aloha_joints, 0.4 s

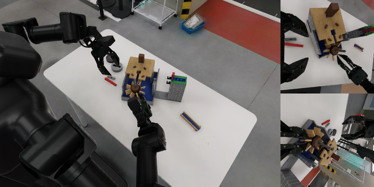R joints -8 -55 40 -109 -17 2 11, 447 -98 91, 59 71 -40, 81 -48 34, 6. L joints -56 45 -57 -113 20 64 -53, 462 84 147, 10 -49 -86, -98 -19 -1, 71. Camera 17 -490 976, 42 37 -83, 65 -76 -1
[-0.981, 0.779, -0.993, -1.978, 0.348, 1.112, -0.926, 0.75, -0.147, -0.954, 0.706, -1.903, -0.301, 0.038, 0.196, 0.06]

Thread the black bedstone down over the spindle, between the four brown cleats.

[-0.906, 0.810, -0.913, -1.910, 0.375, 1.118, -0.850, 0.80, -0.218, -0.880, 0.725, -1.843, -0.283, 0.068, 0.228, 0.00]
